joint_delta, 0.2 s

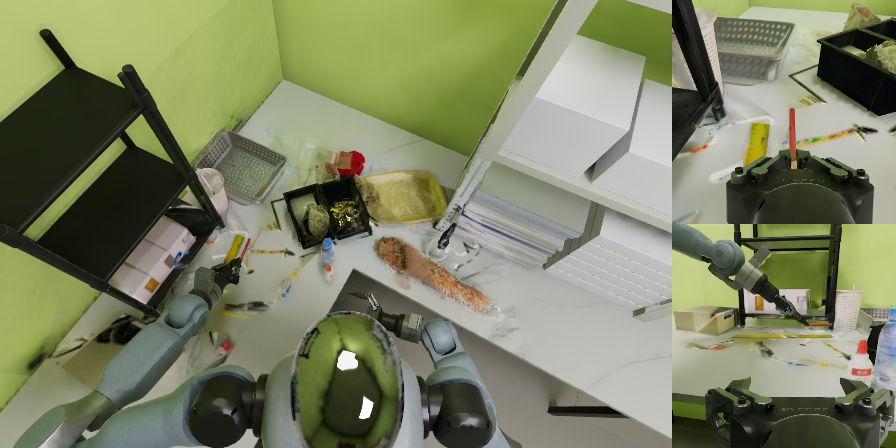R joints -89 59 23 113 13 7 -53, 266 -13 70, 29 93 -20, 95 -30 0, 103. L joints 106 -21 -42 -121 -65 17 -10, 429 322 60, 74 -22 -64, -28 -96 0, 8. Camera -4 18 1211, 44 -1 -90, 1 -100 1

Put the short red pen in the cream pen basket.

L468557491505470555511492
